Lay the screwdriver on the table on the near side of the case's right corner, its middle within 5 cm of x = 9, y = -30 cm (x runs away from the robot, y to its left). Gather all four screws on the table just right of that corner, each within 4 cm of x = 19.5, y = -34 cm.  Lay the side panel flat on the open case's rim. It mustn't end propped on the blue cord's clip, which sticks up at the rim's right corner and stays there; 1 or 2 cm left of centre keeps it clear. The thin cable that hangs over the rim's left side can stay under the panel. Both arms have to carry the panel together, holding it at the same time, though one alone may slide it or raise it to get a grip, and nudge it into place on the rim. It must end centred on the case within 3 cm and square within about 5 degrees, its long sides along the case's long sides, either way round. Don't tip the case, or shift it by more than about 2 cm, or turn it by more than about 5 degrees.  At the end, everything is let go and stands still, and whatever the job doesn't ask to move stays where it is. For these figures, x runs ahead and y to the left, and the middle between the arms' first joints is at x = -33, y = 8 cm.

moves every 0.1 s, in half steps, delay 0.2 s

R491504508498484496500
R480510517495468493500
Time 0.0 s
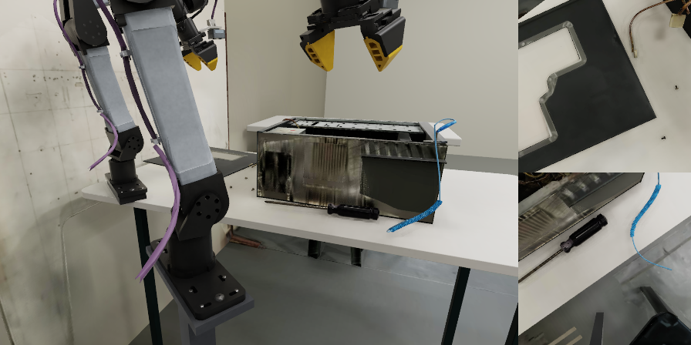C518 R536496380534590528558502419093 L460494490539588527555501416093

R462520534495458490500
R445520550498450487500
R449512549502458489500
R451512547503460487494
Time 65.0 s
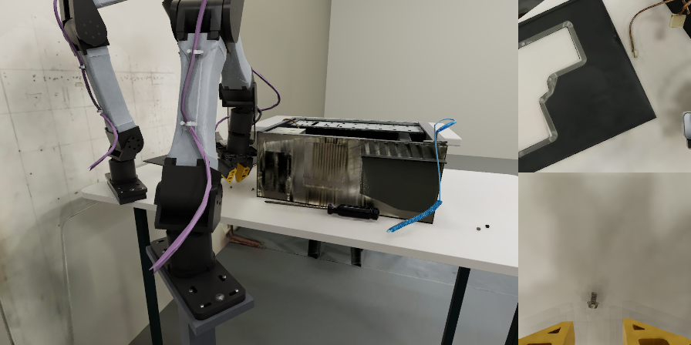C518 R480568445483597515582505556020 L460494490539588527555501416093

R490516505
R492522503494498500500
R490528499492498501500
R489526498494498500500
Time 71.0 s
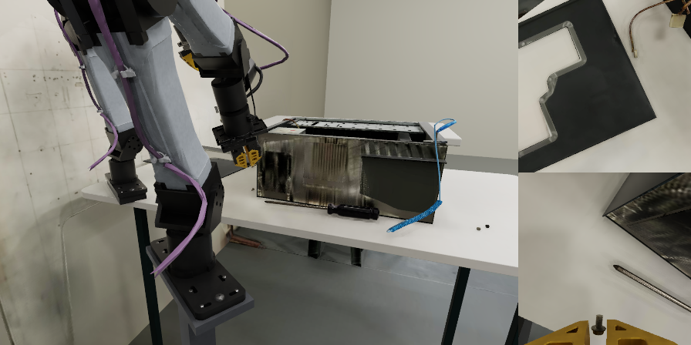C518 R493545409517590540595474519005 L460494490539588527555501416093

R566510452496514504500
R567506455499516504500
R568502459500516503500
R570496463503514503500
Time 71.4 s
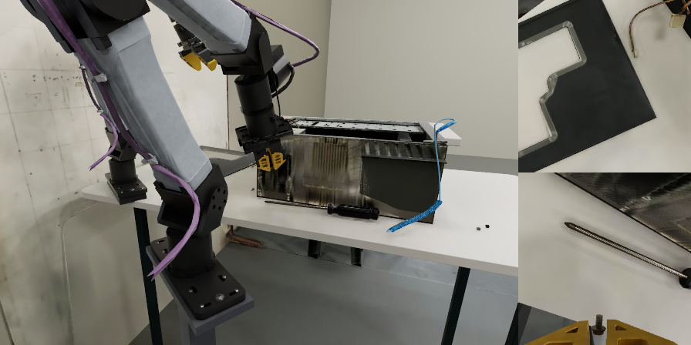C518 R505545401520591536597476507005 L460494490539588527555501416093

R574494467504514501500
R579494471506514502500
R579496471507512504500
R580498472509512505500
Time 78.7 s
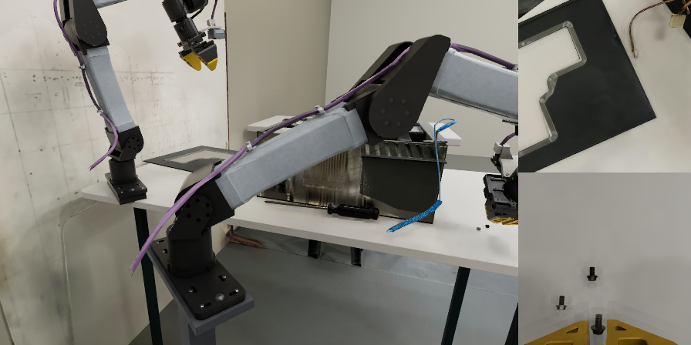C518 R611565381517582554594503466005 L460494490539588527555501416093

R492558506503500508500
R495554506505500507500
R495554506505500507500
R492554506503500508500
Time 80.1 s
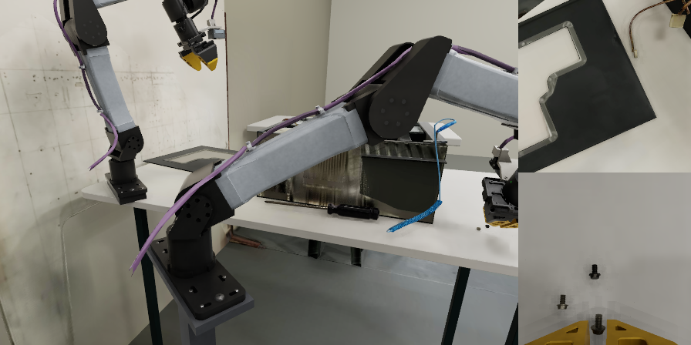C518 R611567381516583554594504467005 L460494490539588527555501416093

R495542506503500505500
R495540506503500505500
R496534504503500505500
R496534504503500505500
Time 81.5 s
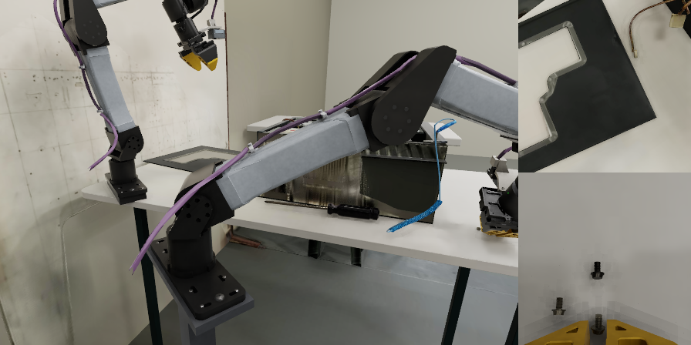C518 R610571381514582555594506467005 L460494490539588527555501416093

R497512500500500503506
R497512500
R496512499
R496512499
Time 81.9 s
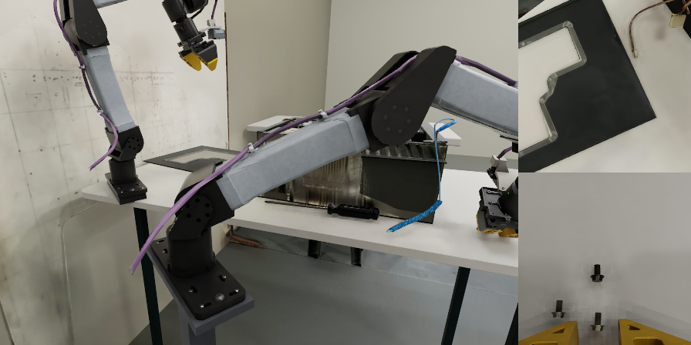C518 R610571382514582556594506467016 L460494490539588527555501416093

R496492499500500500500
R496474499500500497500
R497450500500500494500
R496426499498500490500
R497402497499500486500
R500378497499502480500
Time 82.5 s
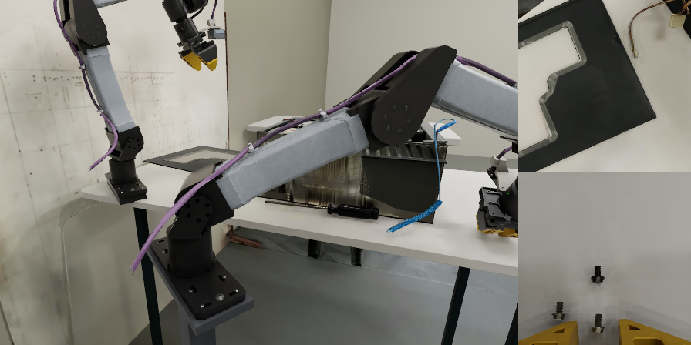C518 R610571382514581556594506467016 L460494490539588527555501416093

R494364489500516482500
R486364480501532487500
R471378466498542490500
R467392455494546492500
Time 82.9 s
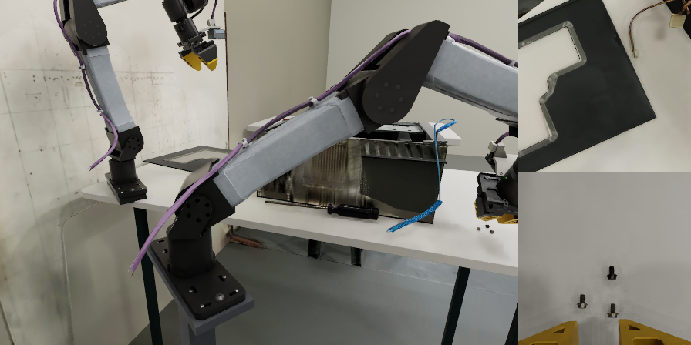C518 R606561382517581557593505464016 L460494490539588527555501416093

R469408451493542493500
R463418451490542494500
R454428449490540494500
R447434448488540495500
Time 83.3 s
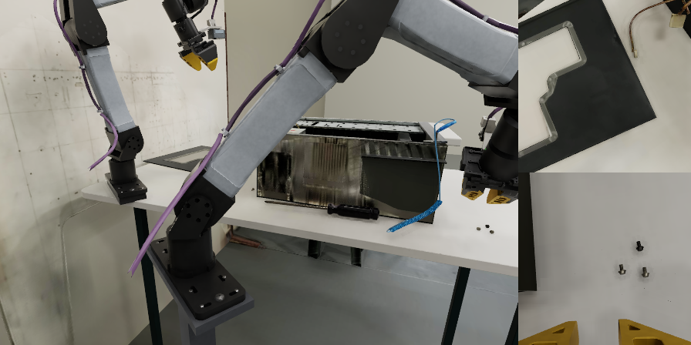C518 R597551379524582552586507449016 L460494490539588527555501416093

R445432457490538494500
R443434465488538492500
R439440473490538494500
R435446486490536494500
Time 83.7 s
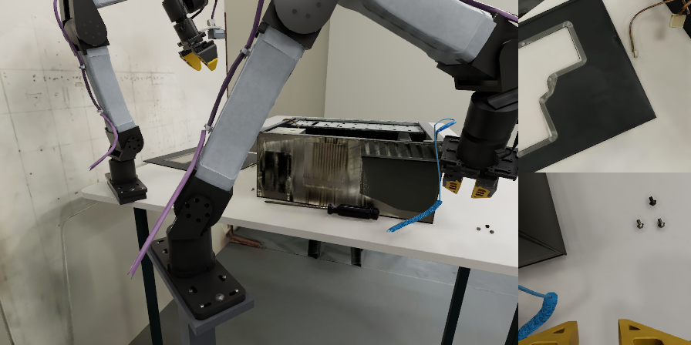C518 R585547374527585545577509437016 L460494490539588527555501416093

R436452497491534492500
R435456507491532492500
R437460514493532493500
R437462517494532492500
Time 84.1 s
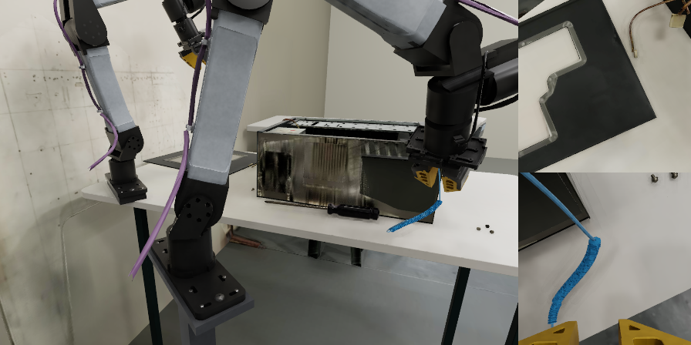C518 R573544374529587539569509428016 L460494490539588527555501416093

R440464516494532492500
R440468519494532492500
R442470521495532490500
R443474519495532490500
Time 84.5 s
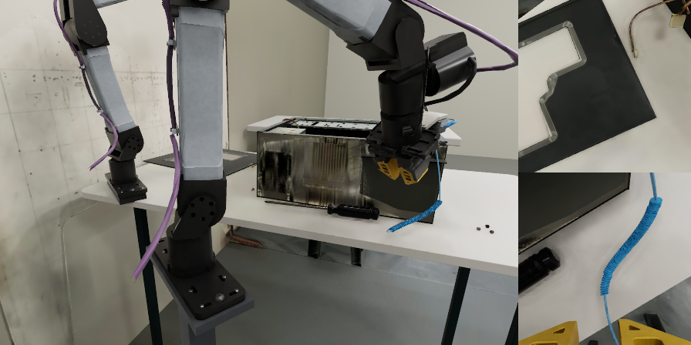C518 R558542381530589534561509421016 L460494490539588527555501416093

R440476519494532492500
R443476519495532490500
R443478516494530492500
R437482514494530492504
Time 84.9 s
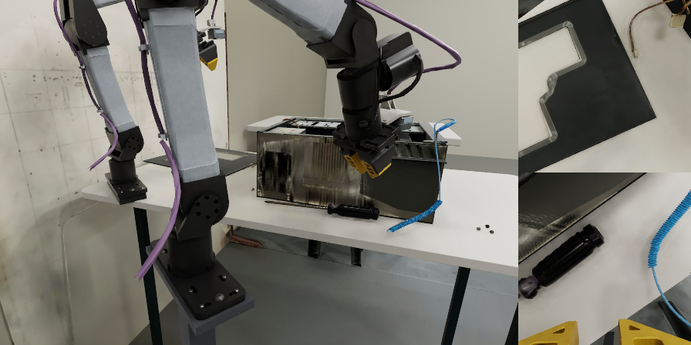C518 R548542387531590531556509417016 L460494490539588527555501416093

R436484513494532492500
R434488508493530493500
R434490506494530492500
R434492506495530490500
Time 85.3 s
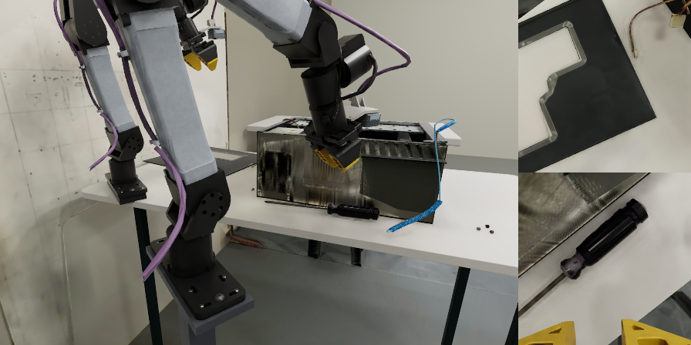C518 R534541395532591528551508414019 L460494490539588527555501416093

R435494504496530489500
R439492505498528487500
R441494507500528484500
R445494505503526484500
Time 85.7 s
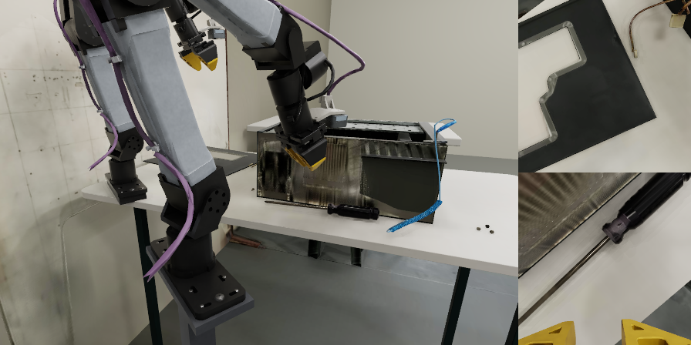C518 R521543401532591525547507412019 L460494490539588527555501416093

R445496508505526483500
R450496509509526481500
R453496511512526481500
R456496514513526479500
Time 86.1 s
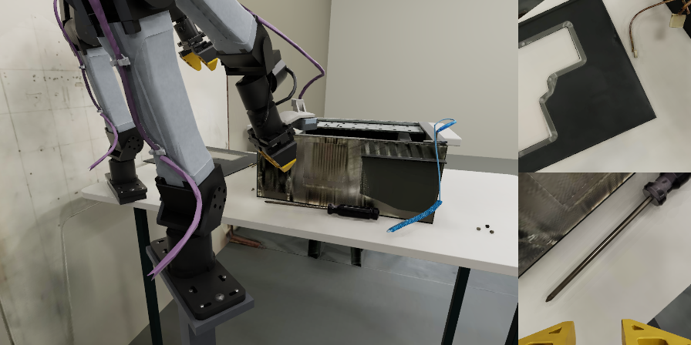C518 R509545406534591525546507411019 L460494490539588527555501416093

R459492522517528478500
R462492528517528478500
R467496535515530474505
R473492546516534469505
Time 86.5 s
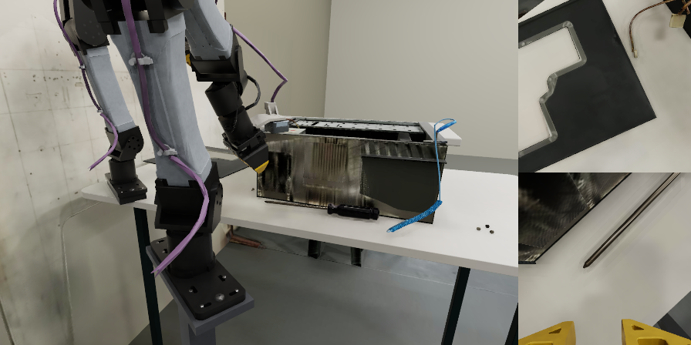C518 R496547411537589527545508411019 L460494490539588527555501416093

R477482557519534466500
R489472576523536459500
R498468584523538453500
R509470572520536453500
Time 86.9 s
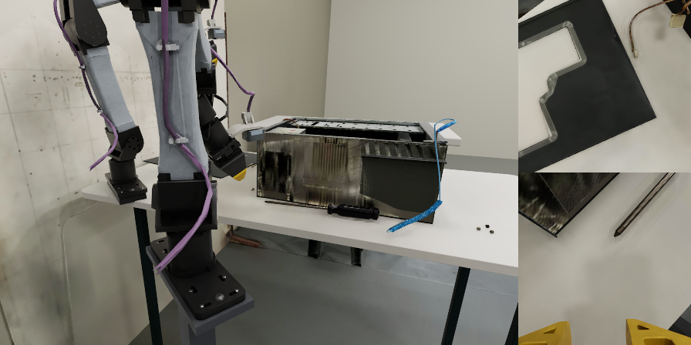C518 R485553419546586522538504408024 L460494490539588527555501416093

R515478564517534451500
R522482560512534447500
R524480551510528450500
R528486544507526453500
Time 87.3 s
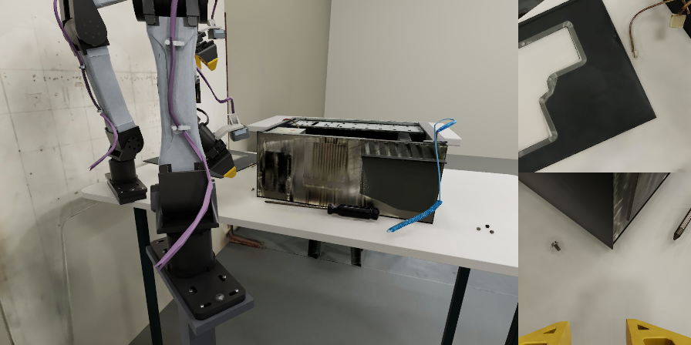C518 R482557432562577518525502403024 L460494490539588527555501416093

R533482529507522456500
R533482529504520459500
R531480522502516462500
R532476515502514464500
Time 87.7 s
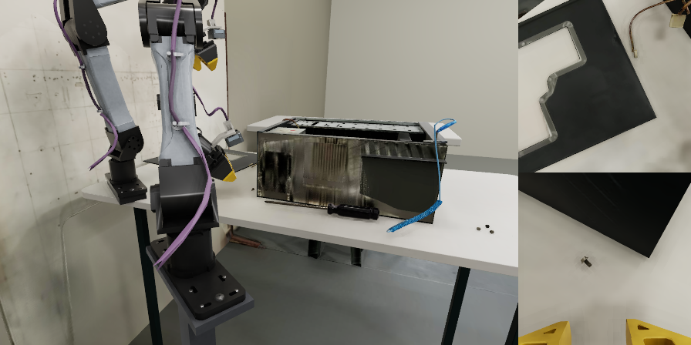C518 R482562440571569511515501401024 L460494490539588527555501416093

R533472508502512467500
R533472502500510470500
R533472502500508473500
R528466501498506475500
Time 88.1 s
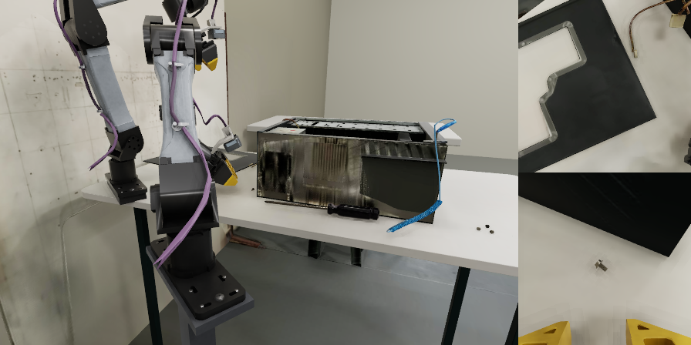C518 R483566443577564505507500400024 L460494490539588527555501416093

R533466499498508475500
R535468499499510477500
R540472498497510476500
R537470495497508476500
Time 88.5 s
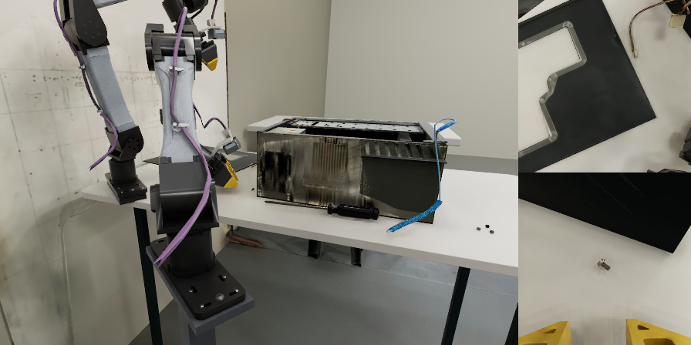C518 R483567444578562503503501400024 L460494490539588527555501416093

R532466494496504478500
R528460495497500479500
R527458497497498479500
R525460498497498479500
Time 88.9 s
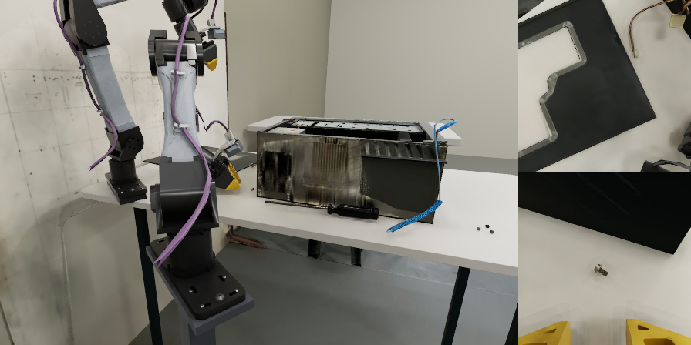C518 R485568444579561499499500400024 L460494490539588527555501416093

R525460498497498479500
R525458498497498479500
R525458498497498479500
R525460498497498479500
R525460498497498479500
R525460498497498479500
R525460498497498479500
R525460498497498479500
R524462500497498482500
R520470499498498485500
R514478499498498487500
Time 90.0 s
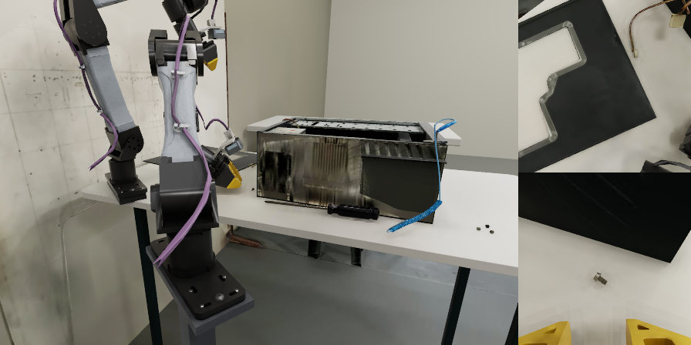C518 R487566444581558499498500400024 L460494490539588527555501416093

R508482499499498492500
R507484501498498493500
R507486501500498494500
R506486502500496494500
